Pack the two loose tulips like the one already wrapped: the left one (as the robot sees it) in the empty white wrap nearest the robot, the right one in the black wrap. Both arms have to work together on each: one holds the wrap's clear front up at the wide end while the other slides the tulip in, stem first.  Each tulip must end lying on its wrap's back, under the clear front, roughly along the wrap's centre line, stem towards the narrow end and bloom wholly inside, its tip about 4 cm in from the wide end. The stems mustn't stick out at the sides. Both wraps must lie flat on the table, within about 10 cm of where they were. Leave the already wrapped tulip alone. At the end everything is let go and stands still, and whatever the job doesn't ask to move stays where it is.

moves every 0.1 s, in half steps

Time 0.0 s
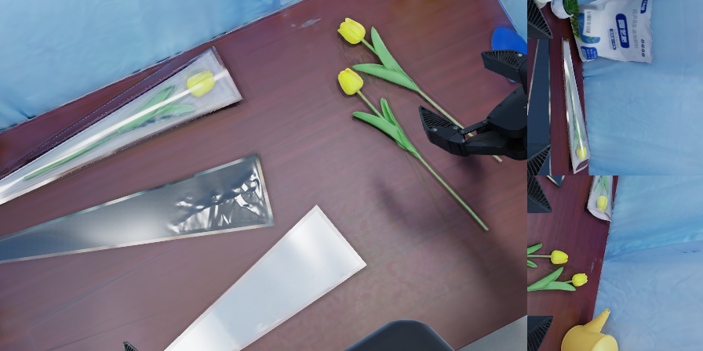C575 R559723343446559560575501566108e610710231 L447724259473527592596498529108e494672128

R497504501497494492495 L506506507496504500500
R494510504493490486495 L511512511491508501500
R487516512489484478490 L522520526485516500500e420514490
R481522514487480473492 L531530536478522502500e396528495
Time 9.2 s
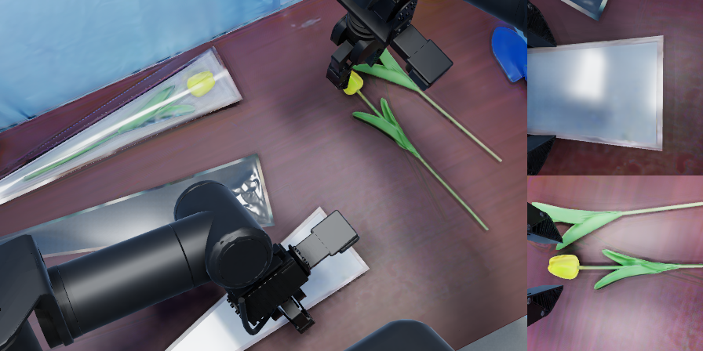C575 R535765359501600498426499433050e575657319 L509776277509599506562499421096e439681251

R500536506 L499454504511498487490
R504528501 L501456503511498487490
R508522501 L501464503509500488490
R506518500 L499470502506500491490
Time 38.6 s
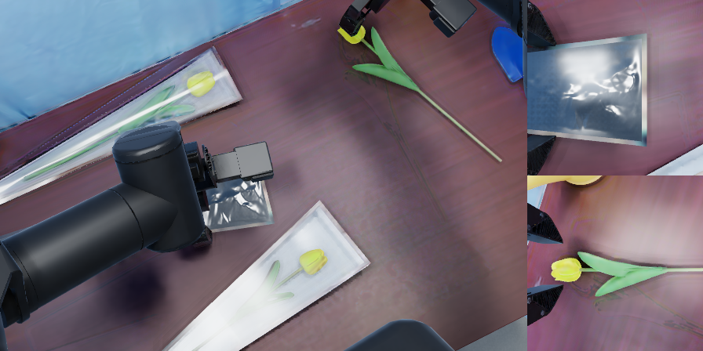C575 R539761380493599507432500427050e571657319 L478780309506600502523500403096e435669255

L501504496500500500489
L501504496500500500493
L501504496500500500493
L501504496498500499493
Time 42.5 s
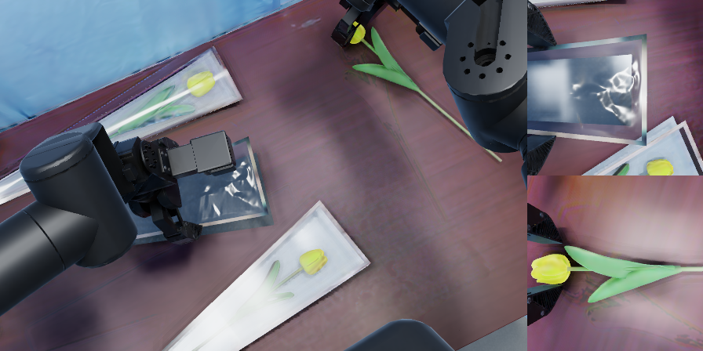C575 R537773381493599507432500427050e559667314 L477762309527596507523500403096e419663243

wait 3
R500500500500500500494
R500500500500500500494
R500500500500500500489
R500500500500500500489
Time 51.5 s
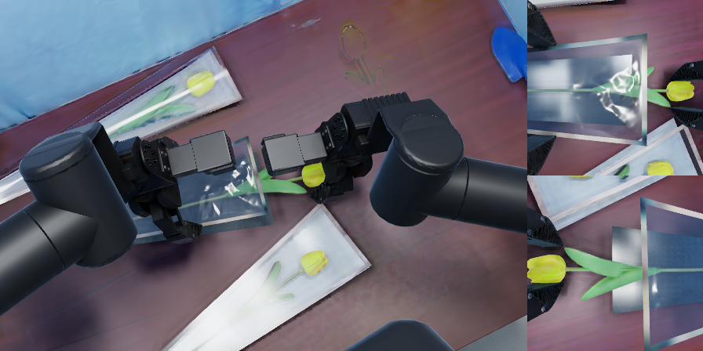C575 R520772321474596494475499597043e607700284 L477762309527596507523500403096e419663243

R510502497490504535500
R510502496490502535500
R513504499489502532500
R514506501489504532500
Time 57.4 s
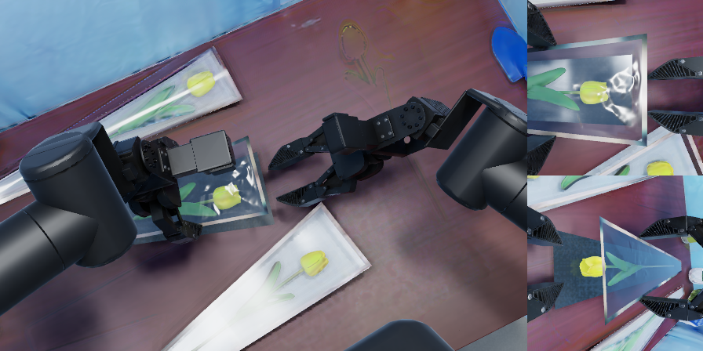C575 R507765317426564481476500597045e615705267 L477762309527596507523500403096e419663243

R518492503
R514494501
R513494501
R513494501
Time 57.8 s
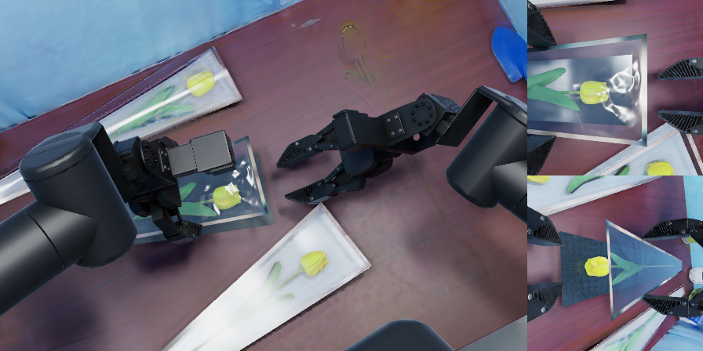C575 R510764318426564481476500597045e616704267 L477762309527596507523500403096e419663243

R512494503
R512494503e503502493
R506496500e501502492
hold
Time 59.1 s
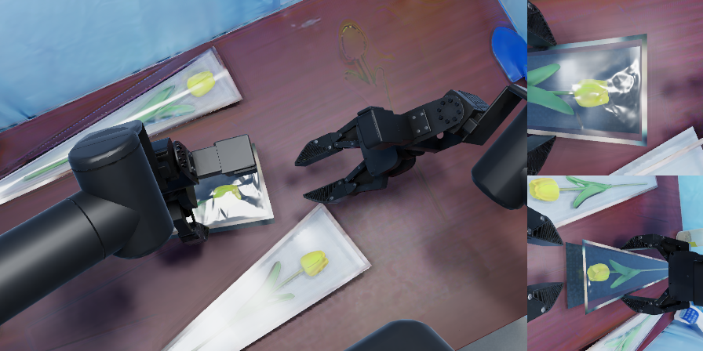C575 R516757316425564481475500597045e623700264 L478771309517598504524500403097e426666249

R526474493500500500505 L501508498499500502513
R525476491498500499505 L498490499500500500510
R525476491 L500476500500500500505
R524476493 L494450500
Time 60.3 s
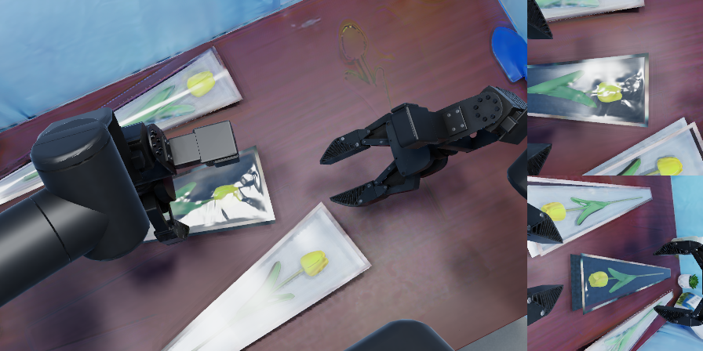C575 R524748314425564481475500597050e630695260 L472753308516599504524500403108e420657245

L494488498
L496488500
L494488500
L494488498
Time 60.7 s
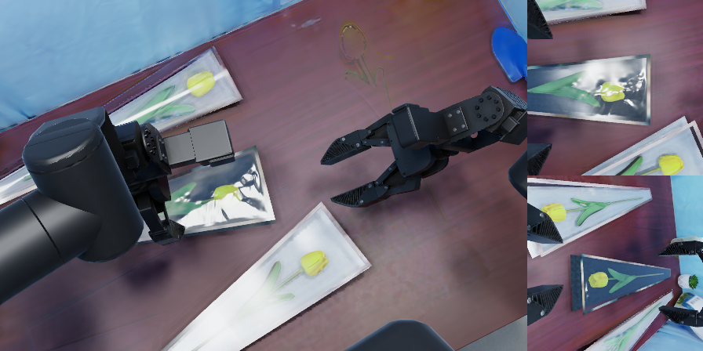C575 R524748314426564481475500597050e630695260 L471751308516599504524500403108e418656244

L494488498
L498490499
L500494500
hold
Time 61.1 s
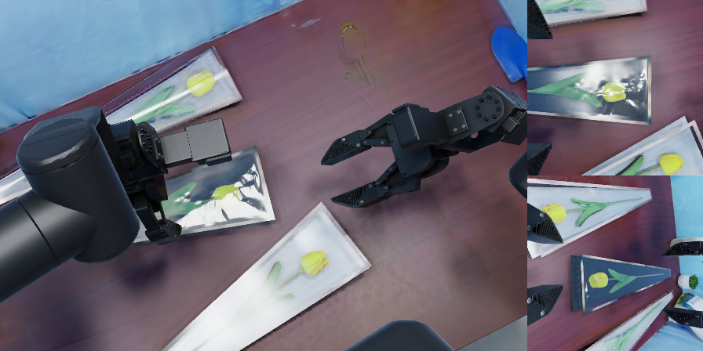C575 R524748314426564481475500597050e630695260 L470750308516599504524500403108e418655244

hold
hold
hold
hold
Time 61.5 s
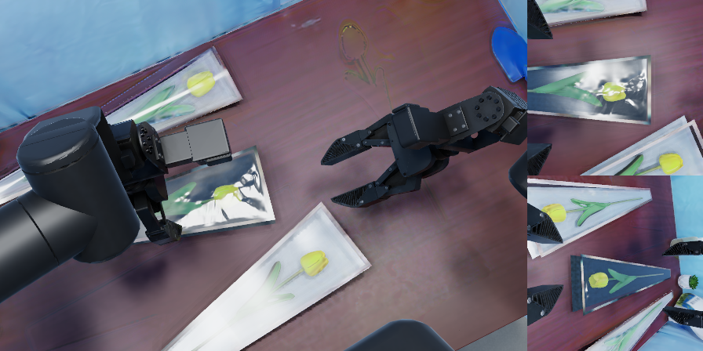C575 R524748314426564481475500597050e630695260 L471749307516599504524500403108e418655244

hold
hold
hold
hold
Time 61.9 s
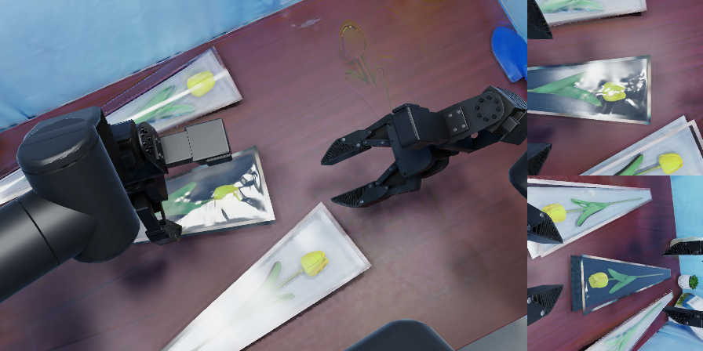C575 R524748314426564481475500597050e630695260 L471749307516599504524500403108e418655244

hold
hold
hold
hold
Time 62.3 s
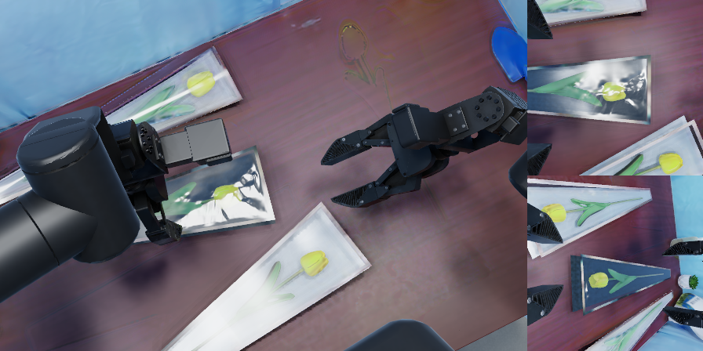C575 R524748314426564481475500597050e630695260 L471749307516599504524500403108e418655244

done
